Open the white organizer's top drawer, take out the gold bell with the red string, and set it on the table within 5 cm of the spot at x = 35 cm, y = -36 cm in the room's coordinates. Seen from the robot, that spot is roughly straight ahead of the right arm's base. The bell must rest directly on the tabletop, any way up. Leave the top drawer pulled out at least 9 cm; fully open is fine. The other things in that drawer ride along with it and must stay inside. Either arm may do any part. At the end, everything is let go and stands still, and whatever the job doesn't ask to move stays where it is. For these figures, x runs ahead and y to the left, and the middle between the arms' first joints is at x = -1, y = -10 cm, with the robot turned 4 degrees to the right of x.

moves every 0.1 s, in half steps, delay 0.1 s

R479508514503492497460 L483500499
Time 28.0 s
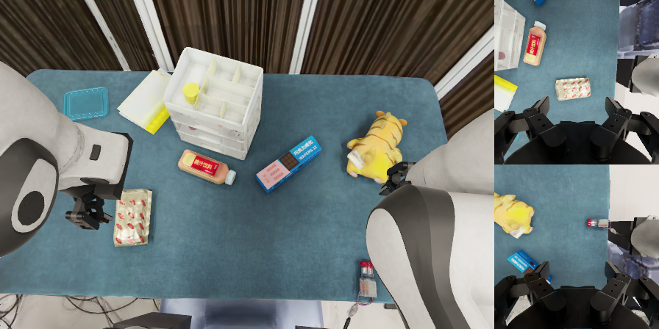C568 R563640280500600497491497400085e554554164 L440638291500600498494498400085e431554174

R459514526506484492460 L466500498
R436524541507474488460 L447500498
R420534548507468485469 L433500497
R417540548507468485484 L429500496
R417544551505468484493 L428500493
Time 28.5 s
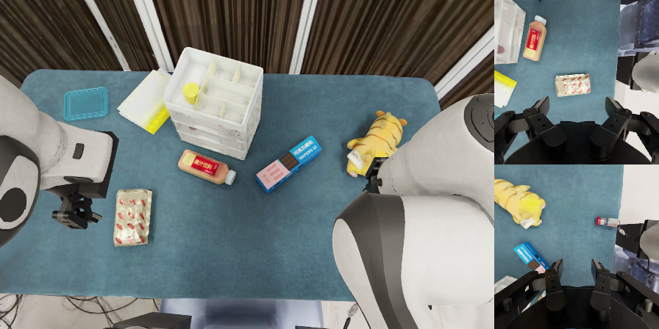C568 R554641286506600504504504400039e554553166 L432638291501600498495499400085e431554174

R422544552505468484500 L428500493
R427542552505470484500 L433498494
R425540555505470484500 L433498494
R422538558507470482500 L433498494
R421534557507470482500 L433498494
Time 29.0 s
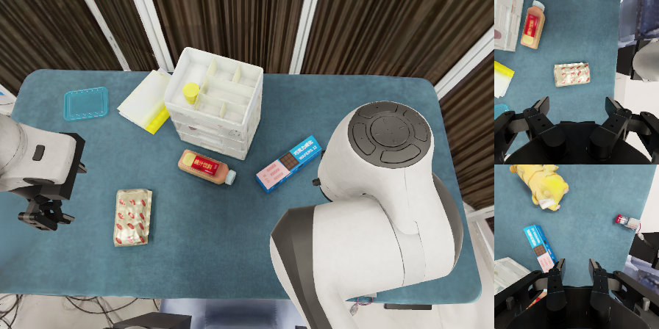C568 R540647295514598512525509404037e553550175 L420638291501600499496499400085e431554173

R418536557508472484500 L430500494
R416536558507472485500 L429500496
R418536557507472485500 L430502497
R416538558507472485500 L437502498
R414540559507470485500 L443504500
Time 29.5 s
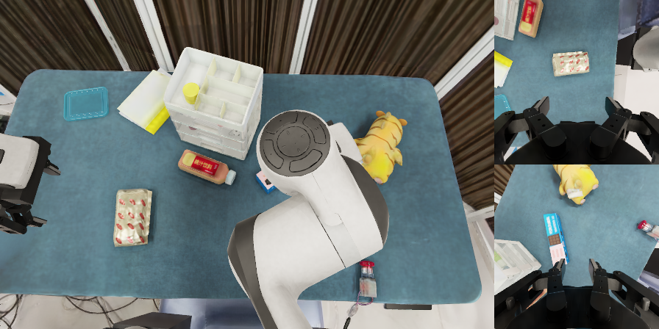C568 R527651303520596521543511410037e551547185 L410638289501600500496500400085e432555173

R416540558507472485500 L449506502
R415540560507472485500 L457506506
R415540563507472485500 L461506507
R418538562507474488500 L467506506
R417540564507472488500 L472506506
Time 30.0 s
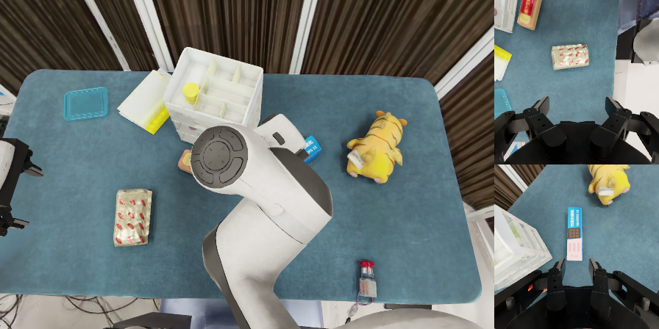C568 R511656313525591533563511423037e548546201 L402637289502600500496500400085e432554174

R417542564507472488500 L478508505
R418542562507472488500 L481508505
R415542563506472489500 L483508505
R413542563506472489500 L485506506
R415540563507474488500 L486506504
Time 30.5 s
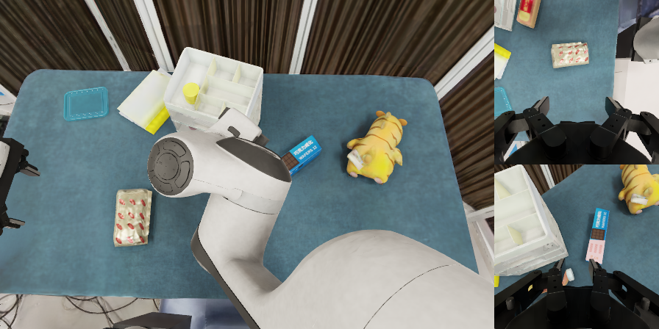C568 R497661322525586544578509438037e546549217 L401638289502600500496500400085e432554175

R412542560507474488500 L486506504
R412542557507474485500 L486506504
R415540554507476485500 L492504504
R435532542506484489500 L496502502
R446530538505486491500
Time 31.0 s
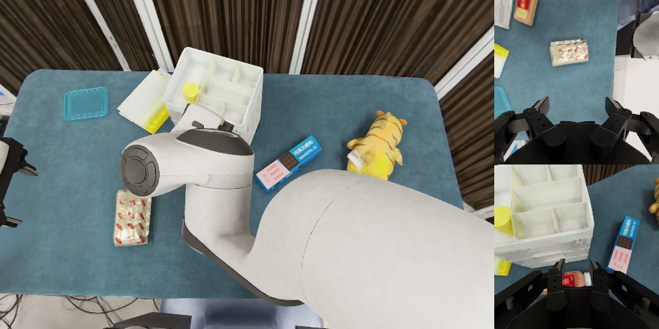C568 R483666331523582552588505454037e544553231 L399639289500600498494498400085e432553176

R455526536506488492500
R459522534506488492500
R465520531506490492500
R471518526505492494500
R477518522505494494500
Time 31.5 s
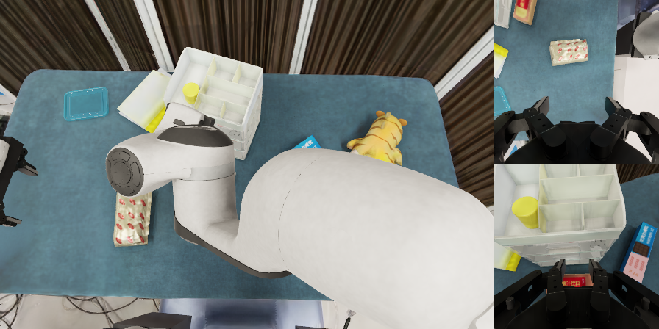C568 R476668336521580556592503461037e542557238 L399639290500600498494498400085e431553177

R480518522505496494500
R481516520505496494500
R479516519505496494500
R483516517504496495500
R485516516504496495500
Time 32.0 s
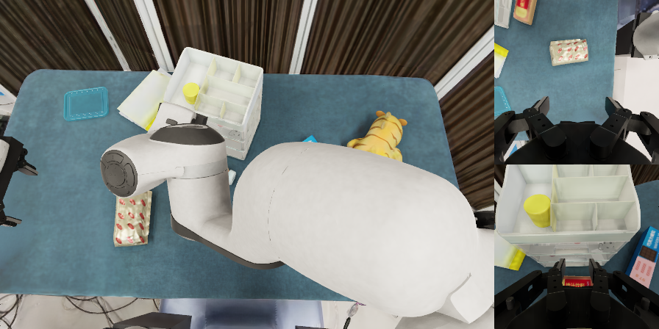C568 R473669337521579558594502465037e541559241 L399639290500600498494498400085e431553177

R487514516504496495500
R490514515
R493512512
R494512511
R497510510
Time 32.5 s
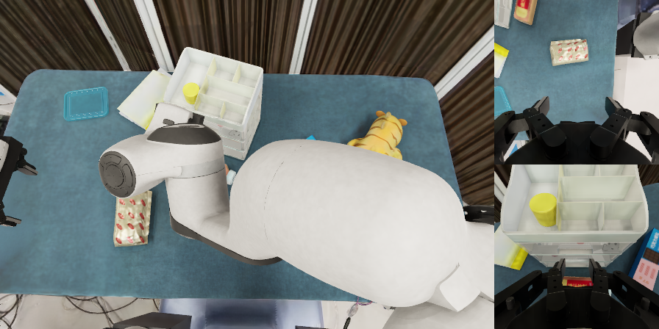C568 R472670338520578559594501466037e540560242 L399638290500600499494499400085e431553177

R497510510
R497510507 L503502497
R496508505 L503504497
R497504503 L503504497
L501502498
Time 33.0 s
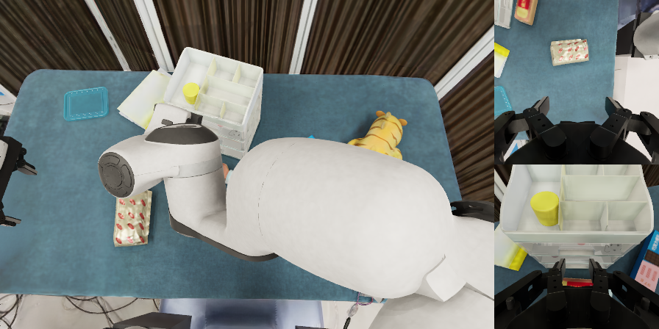C568 R471671339521578559594500467037e539561243 L399638290500600499494499400085e432553177

hold
R503496500
hold
hold
hold
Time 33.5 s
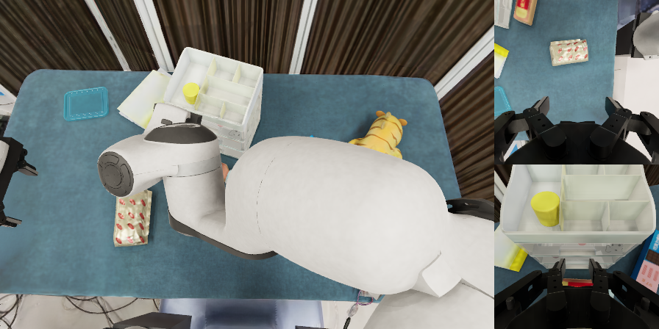C568 R471671340521578560594500466037e539561244 L399638289500600499494499400085e432553177

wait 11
R504506501
R505514504
R505526509
R506538512
R503544515
R496550515
R491548514
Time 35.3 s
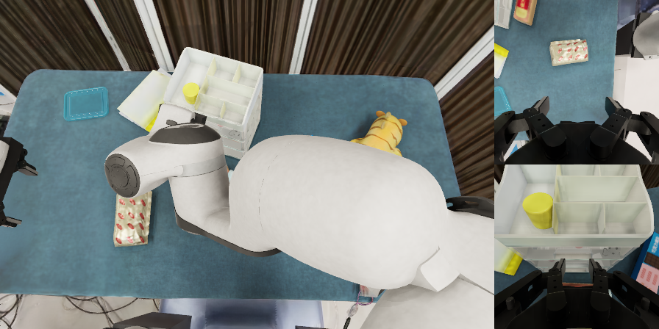C568 R474674341523576561594499466037e539562245 L399638289500600498494499400085e432553177

R484542513495498503500
R481534513496498505500
R479524514496498505500
R479520514
R479518514
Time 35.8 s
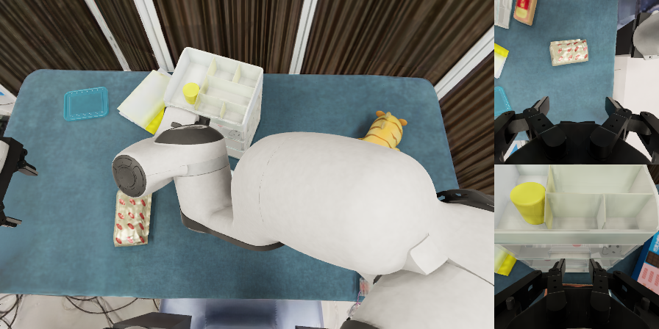C568 R475677342523577560594499466037e539563247 L399638289500600498494499400085e432553177

R480520512
R480520512
R483520512
R488516511
R492508509
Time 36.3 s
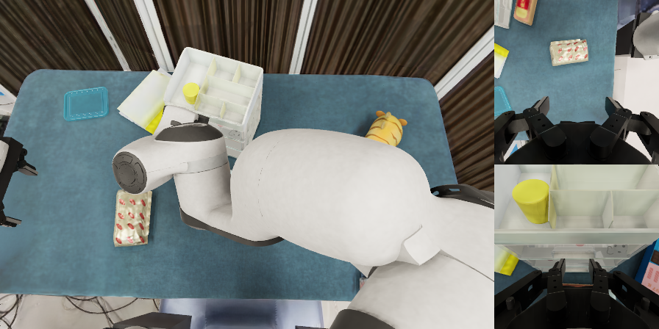C568 R474679343521578559594500466037e539564248 L399638289500600499494499400085e432553177

R497500507
R501494506
R503492505
R503492505
R505492507
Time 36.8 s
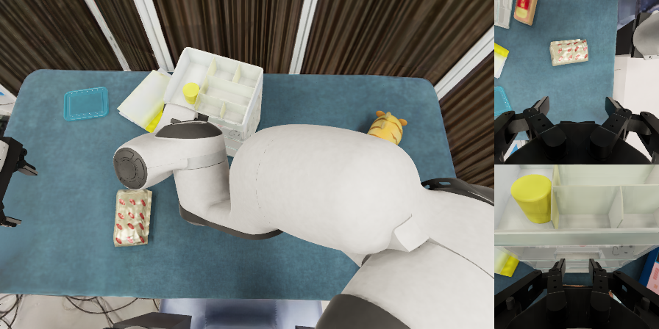C568 R473680345521578559594501465037e538566250 L399638289500600499494499400085e432553177

R505492507
R505492507
R505494507
R505494507
R503494505
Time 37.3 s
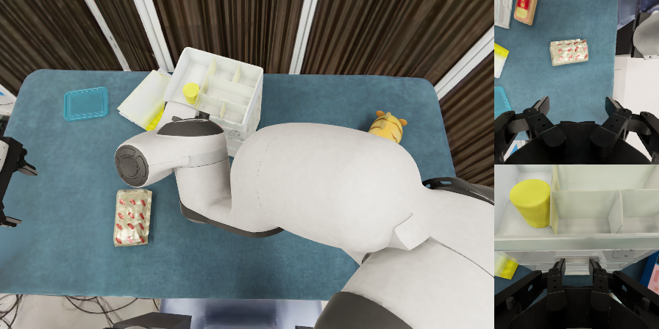C568 R473680346521578559594501465037e538566250 L399638289500600499494499400085e432553177

R502494504
R503494503
R503494503
R503494500
R503492500
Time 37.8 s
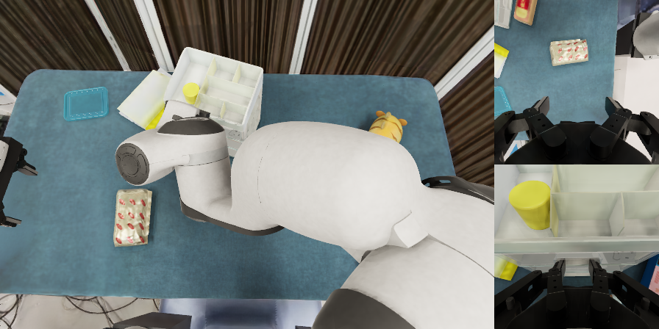C568 R474680347521578559594501465037e538566251 L399638289500600499494499400085e432553177

R503494500
R503494500
R504494498
R504494498
R504496498
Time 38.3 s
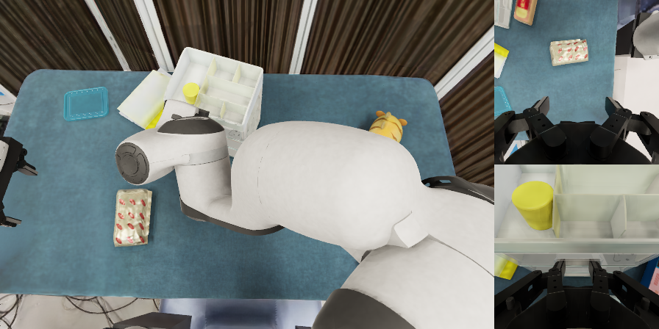C568 R473680347521578559594500467037e538566251 L399638289500600499494499400085e432553177

R504496498
R504496498
R504496498
R504496498
R503496497
R503496497
R503496497
R503496497
R503496497
R503496497
R504498495
R504500495
R501502496
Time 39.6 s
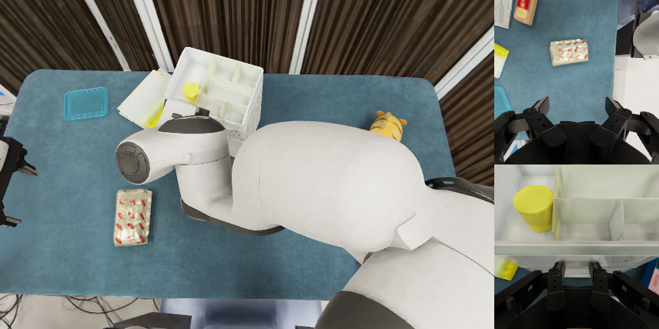C568 R474678347521578560594500467037e538566250 L399638289500600499494499400085e432553177

R501504496
R500504497
R498504499
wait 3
R498502499500500500516
R498502499500500500516
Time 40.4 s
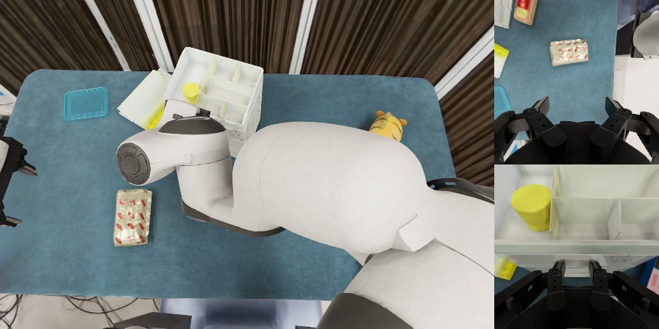C568 R474679347521578559594500467038e539566250 L399638289500600499494499400085e431553177

R498502499500500500516
R497500500500502500507
hold
hold
hold
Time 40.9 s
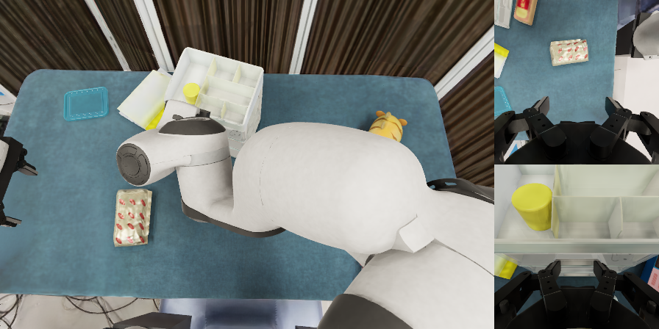C568 R474679346521578559594500467053e539566250 L399638289500600499494499400085e431553177

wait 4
R497502497
R495502493
R491502480
R488502470
R483502455
R478502441
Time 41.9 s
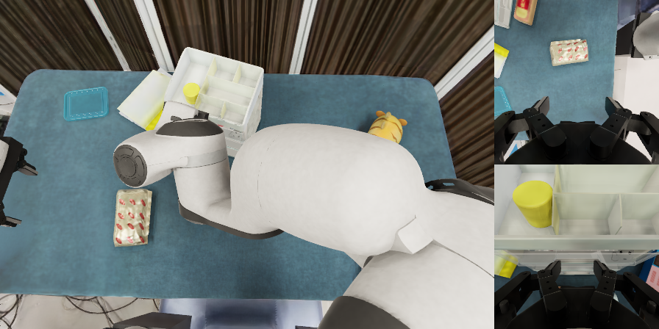C568 R473679344522578559594499466053e538565249 L399638289500600499494499400085e431553177

R474502430
R475502423
R476502421
R478502423
R480502427
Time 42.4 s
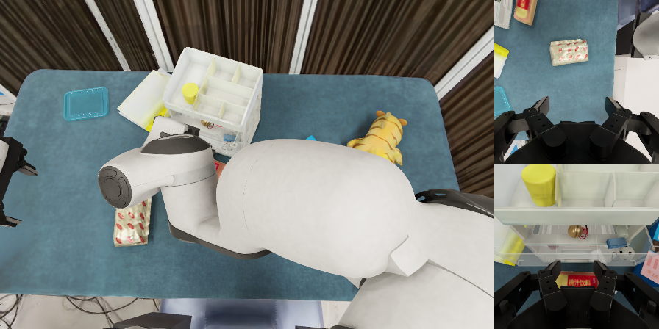C568 R469679334522578559594500465053e536563246 L399638289500600499494499400085e431553177

R483502435
R487502443
R489502450
R493504458
R495504462
